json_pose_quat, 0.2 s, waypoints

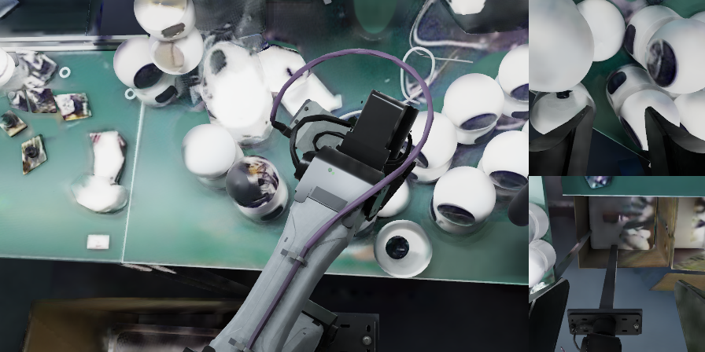R 279 -391 311, 49 -1 -87, -2 -100 0, 87. L 213 228 159, 36 1 -93, 73 -62 28, 43. Camera -2 215 1060, 23 19 -95, 4 -98 -18
{"right": {"position": [0.279, -0.391, 0.311], "rotation": [0.001, 0.968, -0.010, 0.251], "gripper": 0.087}, "left": {"position": [0.213, 0.228, 0.159], "rotation": [0.078, 0.884, 0.430, 0.168], "gripper": 0.043}}

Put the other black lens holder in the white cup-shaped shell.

{"left": {"position": [0.252, 0.215, 0.172], "rotation": [0.136, 0.892, 0.399, 0.165], "gripper": 0.041}}
